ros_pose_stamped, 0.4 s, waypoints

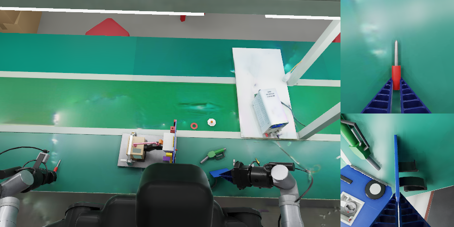R 238 -266 69, 19 70 -69, -87 -21 -45, 4. L 238 558 15, 40 -8 -92, -20 -98 0, 13. Camera 30 -11 1227, 41 0 -91, 3 -100 1
right_pose: {position: {x: 0.2384, y: -0.2661, z: 0.0688}, orientation: {x: -0.768, y: 0.505, z: 0.123, w: 0.375}}
right_gripper: {position: 0.0039}
left_pose: {position: {x: 0.2385, y: 0.5582, z: 0.0149}, orientation: {x: 0.974, y: -0.099, z: 0.205, w: 0.020}}
left_gripper: {position: 0.0134}

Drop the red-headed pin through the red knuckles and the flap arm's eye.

right_pose: {position: {x: 0.2403, y: -0.2643, z: 0.0939}, orientation: {x: -0.765, y: 0.510, z: 0.126, w: 0.372}}
right_gripper: {position: 0.0000}
left_pose: {position: {x: 0.2397, y: 0.5536, z: 0.0415}, orientation: {x: 0.975, y: -0.094, z: 0.199, w: 0.020}}
left_gripper: {position: 0.0000}
